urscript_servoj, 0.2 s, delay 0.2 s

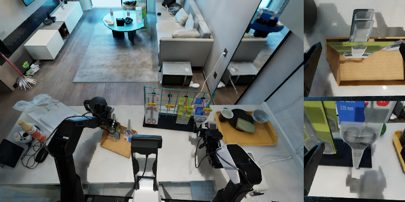R joints 7 89 -20 -68 -10 1, 407 -313 274, 94 -5 -33, -5 -100 0, 100. L joints -8 102 -66 4 -3 10, 446 259 185, 52 -17 -83, -31 -95 0, 100. Camera -43 -19 1051, 62 2 -79, 6 -100 1
servoj([0.1198, 1.5601, -0.3554, -1.1865, -0.1747, 0.0240]) # right
rq_move(1) # right
servoj([-0.1458, 1.7821, -1.1496, 0.0613, -0.0440, 0.1791]) # left
rq_move(3) # left

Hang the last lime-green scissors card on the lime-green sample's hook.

servoj([-0.1458, 1.7820, -1.1479, 0.0562, -0.0440, 0.1788]) # left
rq_move(141) # left
